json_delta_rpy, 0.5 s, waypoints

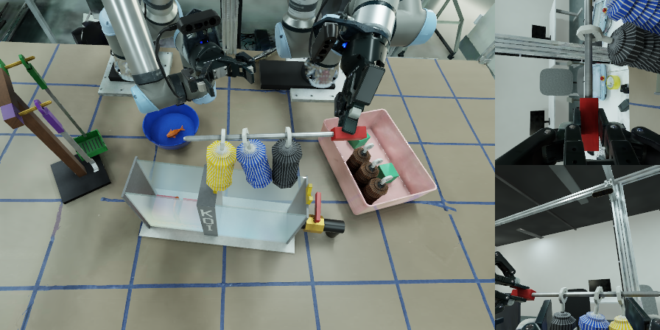R 495 8 434, 86 38 34, 41 -91 -4, 78. L 595 203 440, 90 -28 -34, -36 -1 -93, 20. Camera 874 6 796, -50 7 -87, 2 100 7

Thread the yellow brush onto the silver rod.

{"right": {"position": {"x": -0.2, "y": 0.0, "z": -0.2}, "grip": 0.90}, "left": {"position": {"x": 33.5, "y": 19.9, "z": -16.9}, "rotation": {"roll": -1.3, "pitch": -2.7, "yaw": -8.6}, "grip": 0.01}}
